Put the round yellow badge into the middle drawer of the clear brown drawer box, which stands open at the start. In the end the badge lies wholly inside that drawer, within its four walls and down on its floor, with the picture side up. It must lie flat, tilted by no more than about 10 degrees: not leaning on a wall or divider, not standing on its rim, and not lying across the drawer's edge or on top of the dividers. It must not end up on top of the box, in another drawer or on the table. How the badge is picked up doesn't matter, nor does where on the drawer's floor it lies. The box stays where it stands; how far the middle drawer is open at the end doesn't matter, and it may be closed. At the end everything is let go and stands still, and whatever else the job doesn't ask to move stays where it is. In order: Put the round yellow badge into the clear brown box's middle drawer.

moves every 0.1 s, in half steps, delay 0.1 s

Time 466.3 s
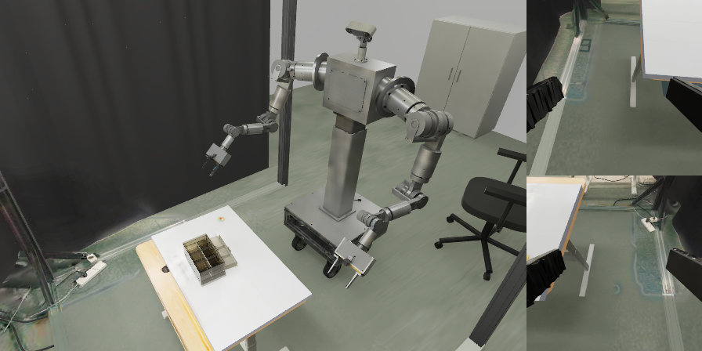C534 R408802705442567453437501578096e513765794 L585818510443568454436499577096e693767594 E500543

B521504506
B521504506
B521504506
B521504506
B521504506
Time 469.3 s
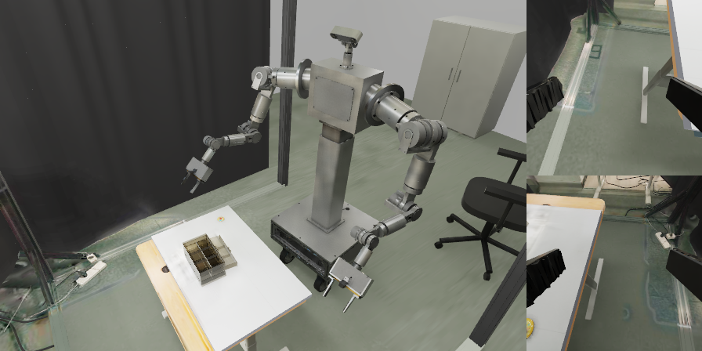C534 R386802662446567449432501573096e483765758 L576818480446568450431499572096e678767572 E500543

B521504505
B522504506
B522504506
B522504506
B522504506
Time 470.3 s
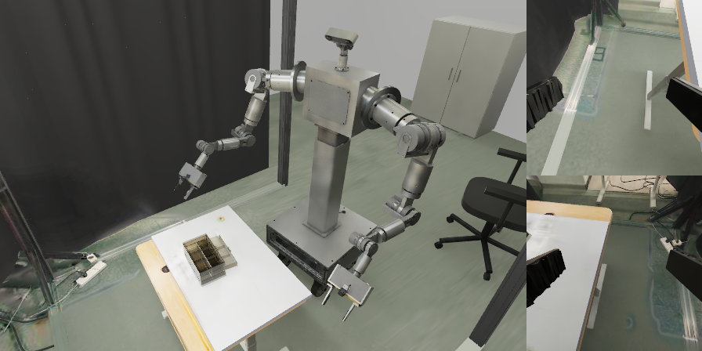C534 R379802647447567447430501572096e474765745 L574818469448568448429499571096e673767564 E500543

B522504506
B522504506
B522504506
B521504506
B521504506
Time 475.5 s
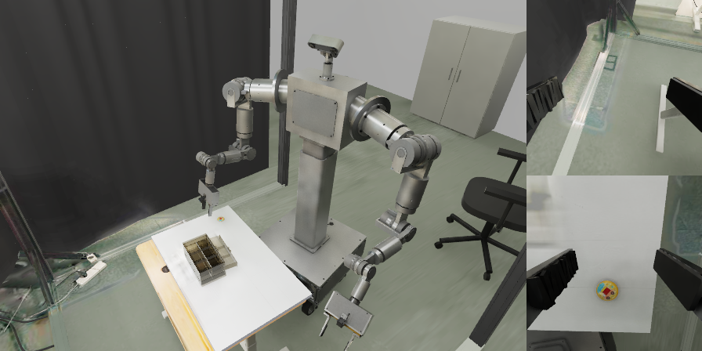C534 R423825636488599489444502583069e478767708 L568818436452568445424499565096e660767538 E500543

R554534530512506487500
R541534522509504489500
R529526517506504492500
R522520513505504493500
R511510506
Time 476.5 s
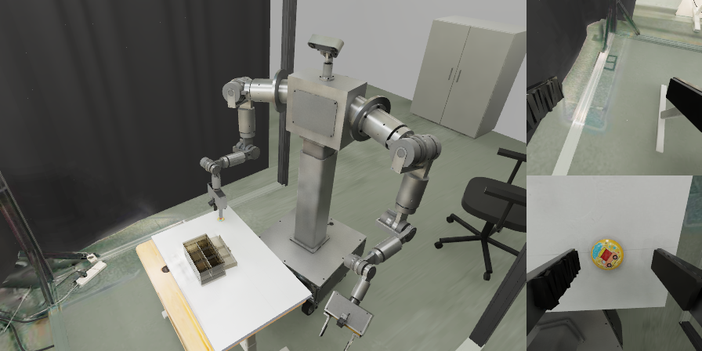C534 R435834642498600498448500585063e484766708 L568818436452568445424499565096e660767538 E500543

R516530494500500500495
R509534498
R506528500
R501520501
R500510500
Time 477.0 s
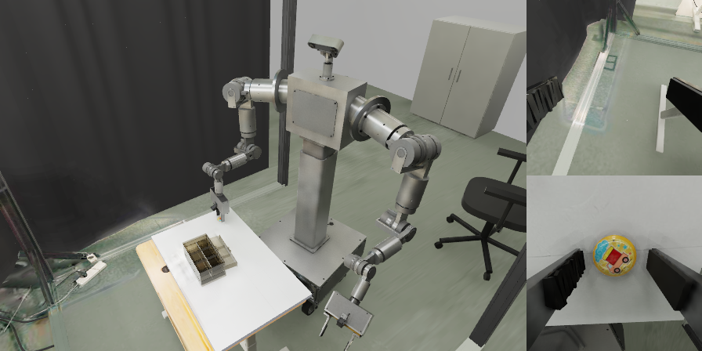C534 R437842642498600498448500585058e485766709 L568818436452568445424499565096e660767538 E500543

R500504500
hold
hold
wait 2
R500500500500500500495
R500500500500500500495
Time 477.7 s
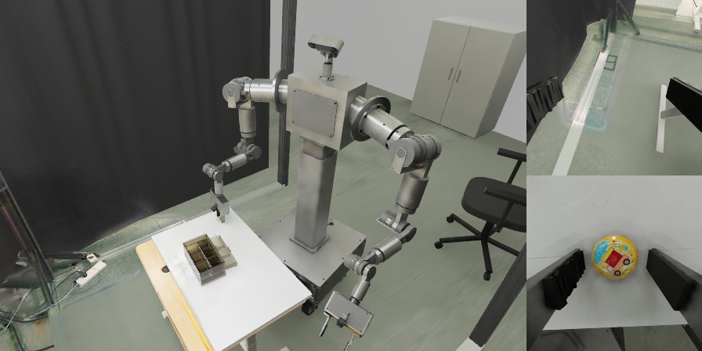C534 R437842642498600498448500585055e485766709 L568818436452568445424499565096e660767538 E500543

R500500500500500500490
R500500500500500500490
R500500500500500500490
R500500500500500500490
R500500500500500500490
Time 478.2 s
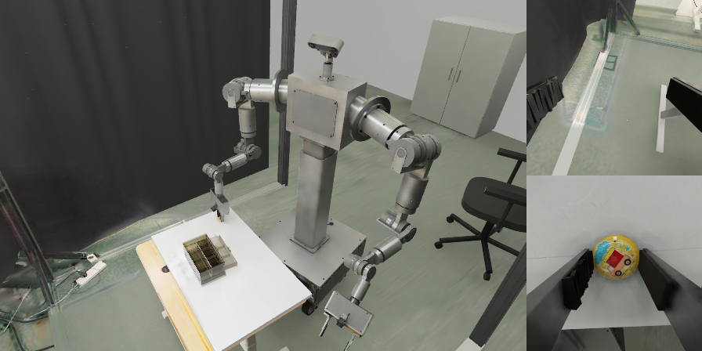C534 R437842642498600498448500585041e485766709 L568818436452568445424499565096e660767538 E500543

R500500500500500500495
R500500500500500500495
R500500500500500500495
R500500500500500500505
hold
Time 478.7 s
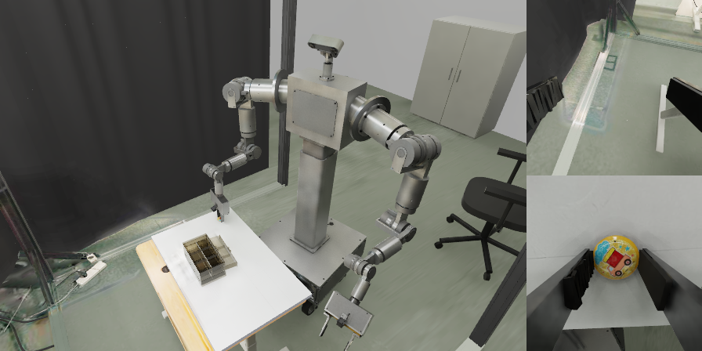C534 R437842642498600498448500585041e485766708 L568818436452568445424499565096e660767538 E500543

hold
R500484492
R501468483
R502450472
R502434463
R502438436500498503500
R505444412
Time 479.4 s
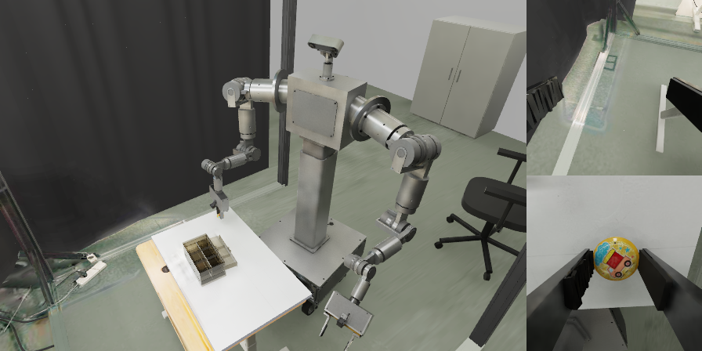C534 R437829633497600499448499585041e484765698 L568818436452568445424499565096e660767538 E500543

R507460397497500503500
R506476387
R508484386
R508488383497500503500
R506488393
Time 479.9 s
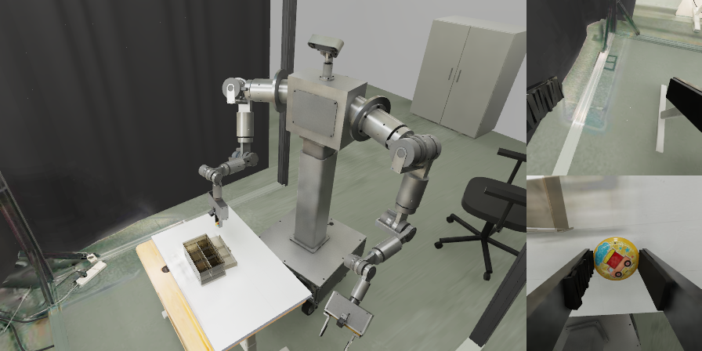C534 R439823603495600497448500586041e480759676 L568818436452568445424499565096e660767538 E500543

R507492405
R504492421499498501500
R505492434
R504496453
R503496465
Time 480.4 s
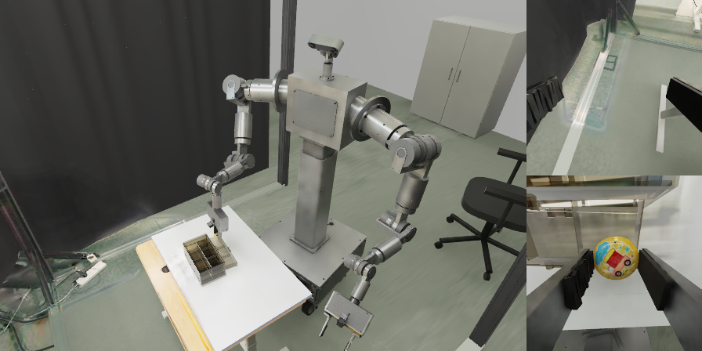C534 R441822583494600496447500585041e477753660 L568818436452568445424499565096e660767538 E500543

R501496483
R499498496
hold
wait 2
R496506501500502500500
R489514502
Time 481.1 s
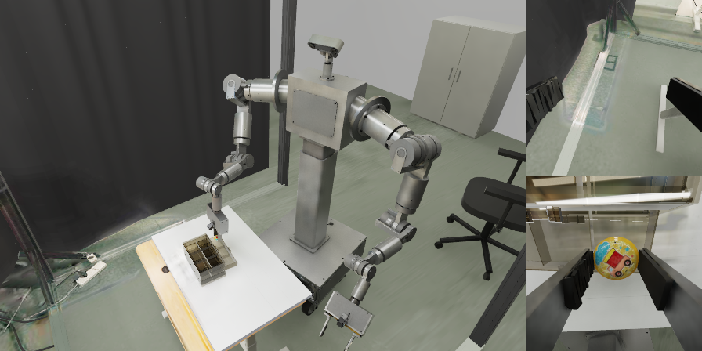C534 R441822581494600496448500585041e476751658 L568818436452568444424499565096e660767538 E500543

R490524504499504501500
R493530504
R497536503
R499538501
R501528501
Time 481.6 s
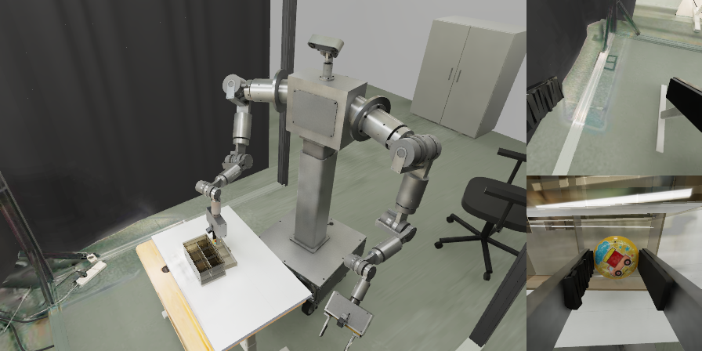C534 R439830581493600496449500586041e474752659 L568818436452568444424499565096e660767538 E500543

R500522500
R500514500
R500506500
R500502500500500500514
R501500501501502499505
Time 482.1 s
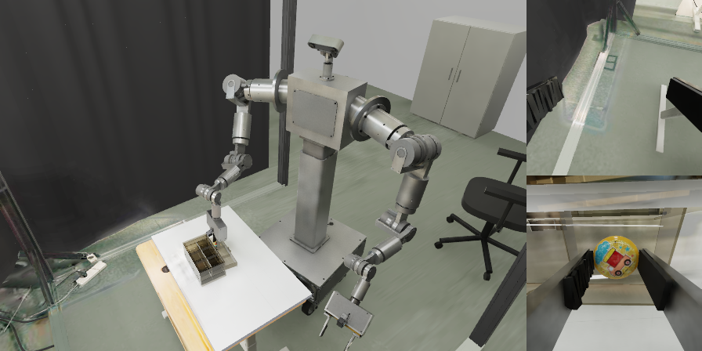C534 R439833581493600496449500586050e473752659 L568818436452568444424499565096e660767538 E500543

R500500500500502500495
hold
hold
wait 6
R501482501
R501464501
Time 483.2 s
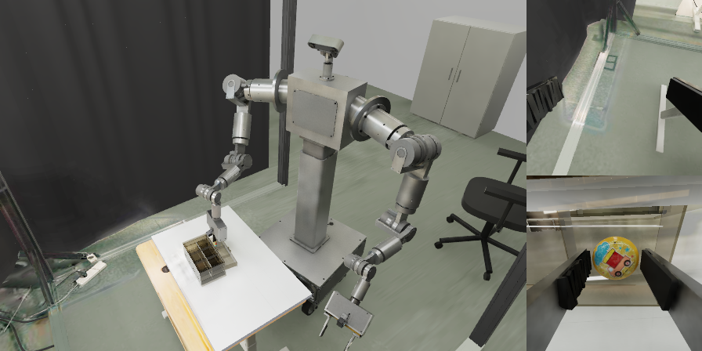C534 R439832581493600496450500587046e474752659 L568818436452568444424499565096e660767538 E500543

R504444502
R508428503
R515432505
R523440511
R521454511
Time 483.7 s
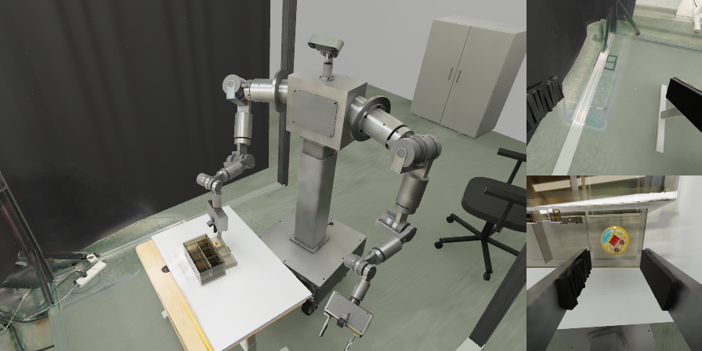C534 R442815583493600496450500587046e478752659 L568818436452568444424499565096e660767538 E500543

R515468508
R508486503e494504502
Re489504502
hold
hold
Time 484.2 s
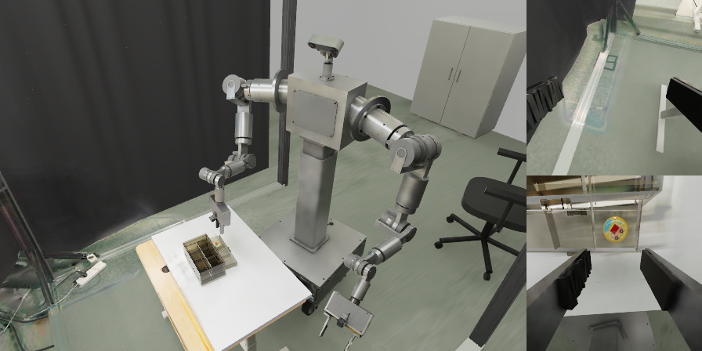C534 R444811584493600496450500587046e479752660 L568818436452568444424499565096e660767538 E500543

hold
hold
hold
hold
hold
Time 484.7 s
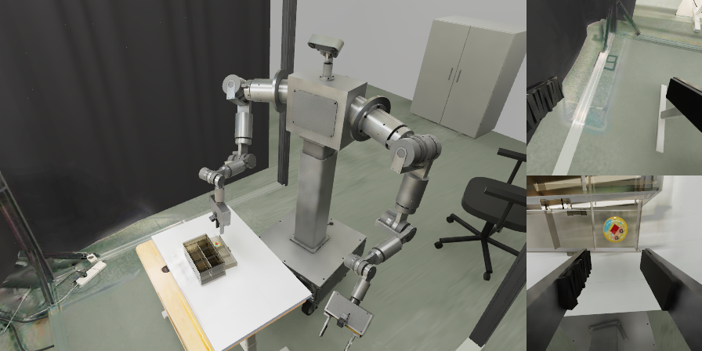C534 R444811584493600496450500587046e479752660 L568818436452568444424499565096e660767538 E500543

hold
hold
hold
hold
hold
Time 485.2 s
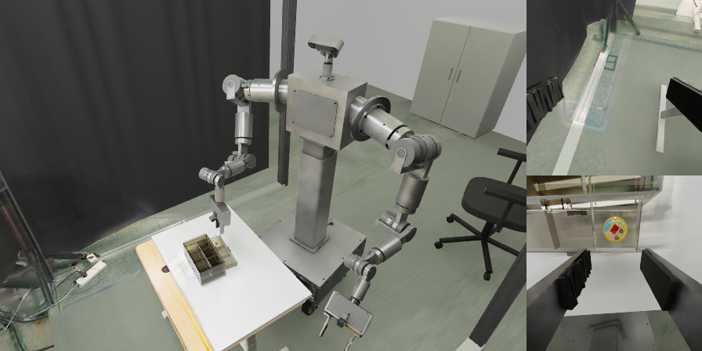C534 R444811584493600496450500587046e479752660 L568818436452568444424499565096e660767538 E500543

hold
hold
hold
hold
hold
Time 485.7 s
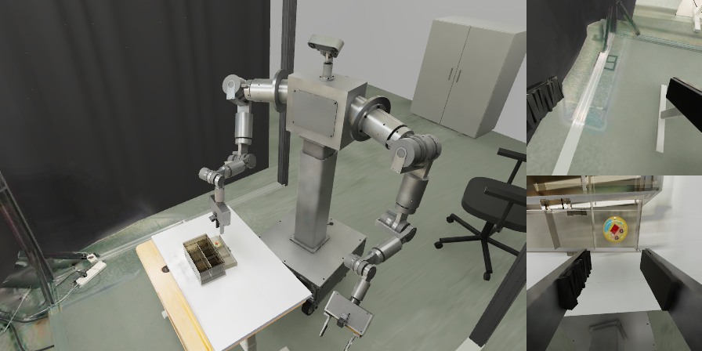C534 R444811584493600496450500587046e479752660 L568818436452568444424499565096e660767538 E500543

done
